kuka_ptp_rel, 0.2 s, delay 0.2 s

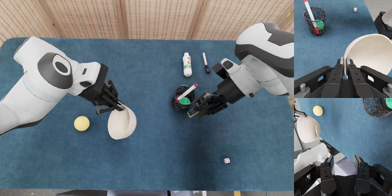R joints 28 5 -37 -133 36 95 -89, 372 -170 207, -44 63 -64, 9 -68 -73, 43. L joints -20 -6 16 -148 -49 122 76, 384 94 187, -16 -65 -74, -99 6 16, 4. Camera 173 -14 830, 36 2 -93, 8 -100 1

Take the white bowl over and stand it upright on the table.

R: PTP_REL {A1 0.02, A2 -2.30, A3 0.05, A4 -4.66, A5 -10.45, A6 7.03, A7 5.08}
R: GRIP(42.3)
L: PTP_REL {A1 -1.47, A2 0.56, A3 -4.86, A4 -2.28, A5 8.07, A6 6.03, A7 -12.10}
L: GRIP(0.0)
